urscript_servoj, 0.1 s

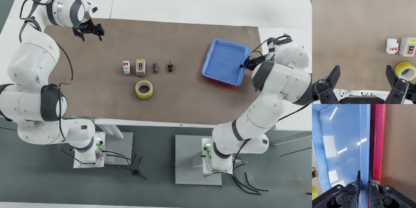R joints -12 16 -21 -120 49 117 -43, 525 -573 47, 21 57 -79, -26 -75 -61, 13. L joints 3 -12 -13 -114 -3 104 -10, 502 357 282, 1 0 -100, 9 -100 0, 89. Camera -183 -6 1142, 35 0 -94, 4 -100 2
servoj([-0.2024, 0.2799, -0.3646, -2.1023, 0.8561, 2.0461, -0.7508]) # right
rq_move(217) # right
servoj([0.0548, -0.2072, -0.2225, -1.9931, -0.0546, 1.8177, -0.1779]) # left
rq_move(0) # left

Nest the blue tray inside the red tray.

servoj([-0.1985, 0.2467, -0.3701, -2.1042, 0.8344, 2.0300, -0.7251]) # right
rq_move(156) # right
